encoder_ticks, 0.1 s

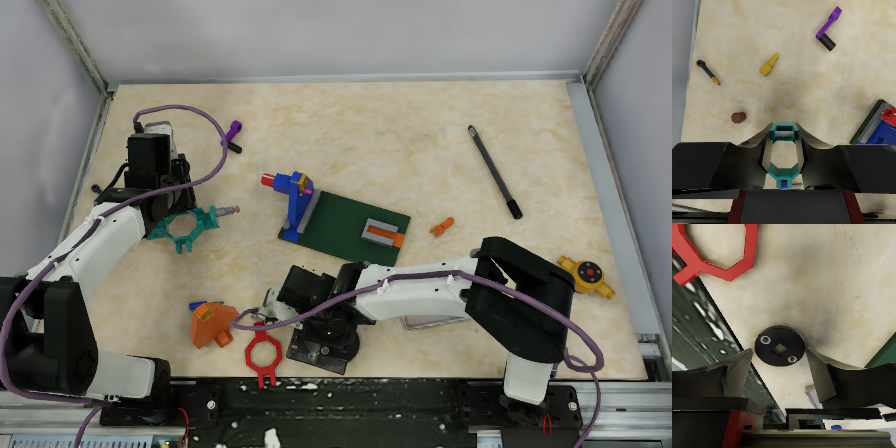R joints 71 102 60 -32 0 -7, 112 3 17, 6 26 -96, 98 -22 0, 86. L joints -5 80 50 -16 -11 -12, 364 301 111, 69 14 -71, 20 -98 0, 32. Camera -167 -35 953, 49 4 -87, 1 -100 -4
2851,3207,2727,1683,2043,1964,86,1993,2961,2620,1864,1917,1913,32

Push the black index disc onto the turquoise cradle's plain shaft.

2852,3207,2726,1684,2043,1964,86,1993,2961,2620,1864,1917,1913,0
